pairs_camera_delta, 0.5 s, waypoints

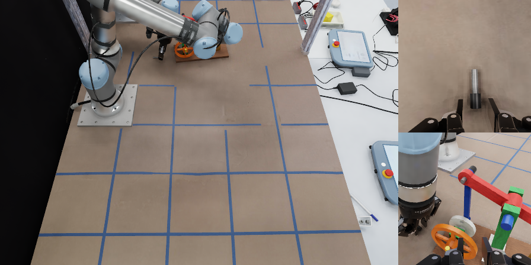R -5 -458 1232, -44 -29 85, 84 -47 28, 26. L -204 -413 1412, -25 48 84, 10 -85 51, 32. Camera 1018, 0 -51 -86

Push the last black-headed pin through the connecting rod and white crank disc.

R: position x=+0 y=+0 z=+0 rotation rx=+0.0 ry=+0.0 rz=+0.1 grip=-1 | L: position x=-1 y=+2 z=+3 rotation rx=+0.0 ry=-0.1 rz=-0.3 grip=-32
